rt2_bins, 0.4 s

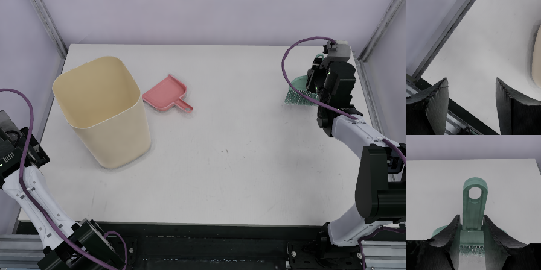R 489 -299 199, 97 -3 -22, -3 -100 -2, 24. L 191 482 176, 55 42 -72, 61 -79 1, 55. Camera -173 12 956, 50 2 -87, 2 -100 -1

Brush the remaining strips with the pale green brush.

0 225 107 140 127 124 128 255 128 128 128 128 128 128 109
